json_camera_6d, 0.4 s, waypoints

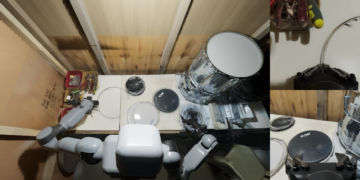R 439 207 1198, -28 -50 82, 94 -32 13, 89. L -392 115 1421, 3 -8 100, 100 5 -3, 6. Camera 1381, -1 -35 -94
{"right": {"position": [0.439, 0.207, 1.198], "rotation": [-0.196, -0.806, -0.559, 0.939, -0.318, 0.128], "gripper": 0.089}, "left": {"position": [-0.392, 0.115, 1.421], "rotation": [0.052, -0.996, -0.079, 0.998, 0.054, -0.026], "gripper": 0.006}}

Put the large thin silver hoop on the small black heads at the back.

{"right": {"position": [0.439, 0.207, 1.198], "rotation": [-0.196, -0.806, -0.559, 0.939, -0.318, 0.128], "gripper": 0.089}, "left": {"position": [-0.383, 0.093, 1.367], "rotation": [0.052, -0.995, -0.085, 0.998, 0.054, -0.025], "gripper": 0.000}}
